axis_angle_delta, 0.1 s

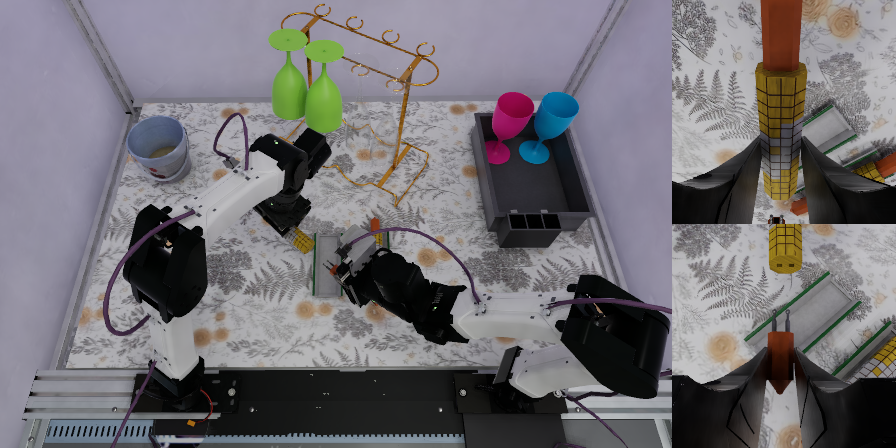R 206 11 105, 61 69 -39, 75 -66 1, 20. L 308 122 106, 21 25 -95, 76 -65 0, 30. Camera -173 11 945, 50 1 -86, 1 -100 -1

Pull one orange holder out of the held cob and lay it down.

right position: -1.2 3.5 -1.3; rotation: -0.62 0.58 0.52 1.6; gripper: 0.0
left position: -0.1 0.0 0.2; rotation: -0.01 -0.05 -1.00 7.3; gripper: 1.5
